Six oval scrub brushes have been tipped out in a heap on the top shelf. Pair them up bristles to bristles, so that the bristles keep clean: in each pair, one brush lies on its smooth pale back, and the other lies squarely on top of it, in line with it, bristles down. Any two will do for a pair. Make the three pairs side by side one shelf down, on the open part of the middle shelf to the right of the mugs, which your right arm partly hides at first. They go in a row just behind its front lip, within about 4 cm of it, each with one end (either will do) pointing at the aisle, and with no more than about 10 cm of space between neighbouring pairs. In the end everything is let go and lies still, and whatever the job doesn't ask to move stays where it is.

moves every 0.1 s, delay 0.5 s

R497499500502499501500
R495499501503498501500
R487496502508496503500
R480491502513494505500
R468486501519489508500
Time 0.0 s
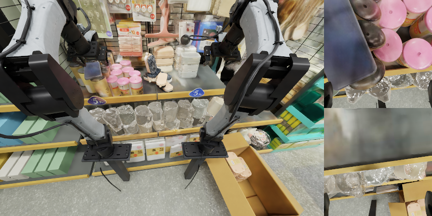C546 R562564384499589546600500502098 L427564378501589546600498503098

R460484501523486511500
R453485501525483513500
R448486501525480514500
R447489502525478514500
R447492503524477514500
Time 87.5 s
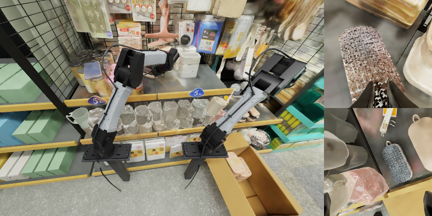C546 R634617392475585546583543465096 L486606441450555567575488565015

R435450506510520525500 L513509471496502497500
R435450504511518526500 L513509470496502497500
R436451502511516528500 L513510470495502496500
R437452500511514530500 L513510470495502496500
R438453497510510533500 L512510472495502496500
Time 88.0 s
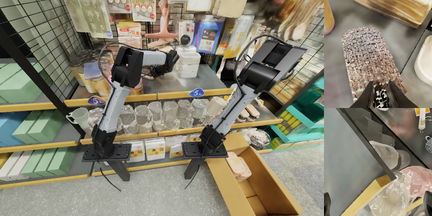C546 R612597396475574563560563450096 L484606435448554566574490567015

R439455494510507534500 L512510474495502496500
R440456491510503535500 L510509479495502496500
R440457488508500536500 L508509483495502496500
R444460486506496536500 L507502487494502496500
R449464485504493535500 L506494490492502495500
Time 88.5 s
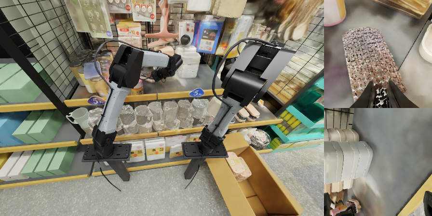C546 R587579398469553579529584455096 L487606425447553566574490566015

R459475487499492531500 L507485495486503492540
R468484490495491528500 L510476501483503487540
R480493495494493521500 L513475507481503483540
R487498497494495515500 L509483510479502482534
R492499498495498509500 L507496508481502485522
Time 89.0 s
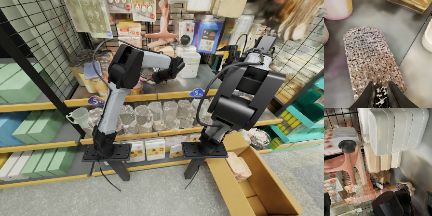C546 R565562396453522586497596474096 L487606420446554565574494567015

R496499499497499505500 L509503506484502487506
R498499499 L510505502489503491500
L508505502494503493500
L504503500497502496500
L501501500497501498500
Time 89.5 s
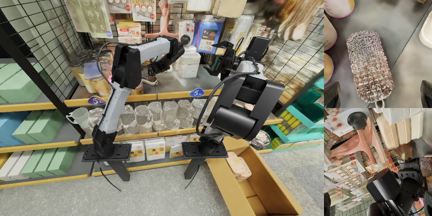C546 R557559395441512580475591468096 L489595421456575550574499567088

hold
hold
hold
L500502501
L500502501
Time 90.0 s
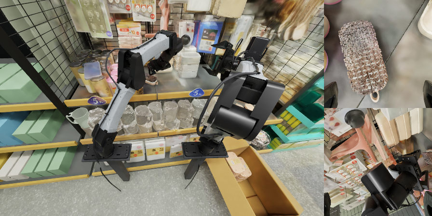C546 R556559395441512580473590466096 L491596421462581544575499566088

hold
hold
hold
hold
hold
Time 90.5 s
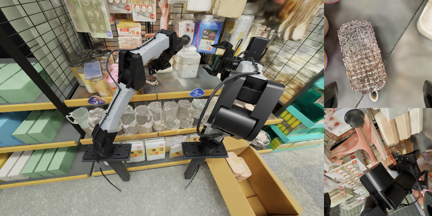C546 R556559394440512579473590466096 L491596421463582543575499566088

hold
hold
hold
hold
L496505499501495499500
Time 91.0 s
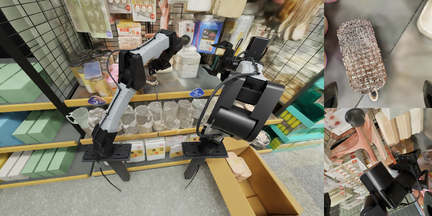C546 R556558394440512579473590467096 L491596421463582543575499566088

L493509499501490498500
L486523498501482498500
L481534498501477498500
L481542498500479500500
L483542500500483501500
L488534501500489502500
L491527501499492502500
L493520500500495502500
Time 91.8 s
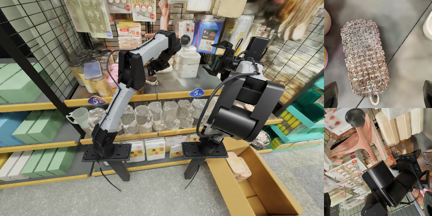C546 R556558394441512580473591467096 L488600421460583538567498574088

L495516500500497502500
L496510499500498502460
L496505499501498502460
L497505499501498502460
L497505499501498502460
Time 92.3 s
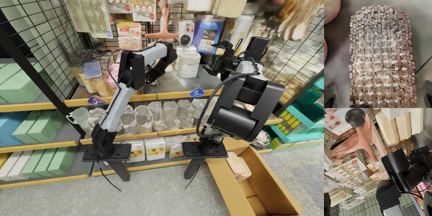C546 R556558394441512580473591467096 L483612422454583531556500583088

L497505499501498502460
L497505499500498502460
L497505499500499502460
L498489501504499499490
L497473500506499498490
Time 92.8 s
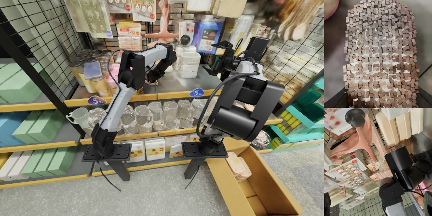C546 R556558394441512580473591467096 L483613422454583530555501583051

L496460499508499497490
L497447500510499495490
L504429501515499489490
L511417502518500484490
L525419501519502477490
L538427500518505472490
L549441498514508468490
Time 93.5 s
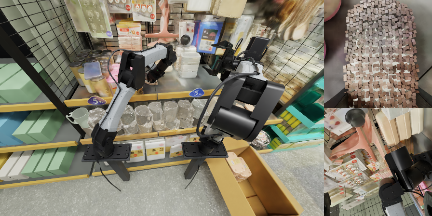C546 R556558394441512580473591467096 L483611421453583530555501583051

L557449497512511466490
L561451491510514466490
L560450485508515466490
L555451475506517467490
L552454470505519467490
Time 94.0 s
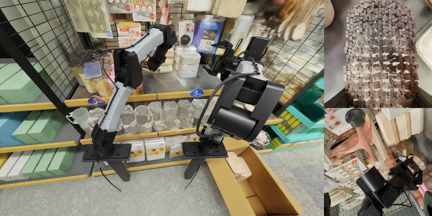C546 R556558394441512580474591467096 L490589424476586546553472580051

L547456461504521468490
L545456455503523469490
L542456449503525470490
L540456447503526471490
L537456445504528472490
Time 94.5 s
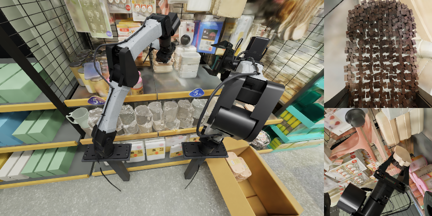C546 R556558394441512580474591467096 L512576424521580557547441566051

L536456444504529473490
L532458444504529475490
L529460444505529477490
L525470451503526482490
L522479457501523486490
